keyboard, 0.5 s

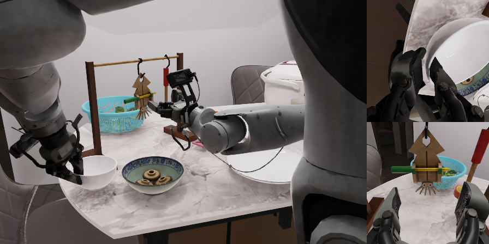R -66 226 866, -68 -16 71, 73 -8 68, 82. L -247 347 618, 17 94 28, 45 -33 83, 5. Camera 407, 0 32 95, 100 0 0

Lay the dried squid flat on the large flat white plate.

R> a31 f27 w30 i2 e1 j1 L> d42 r50 s4 x5
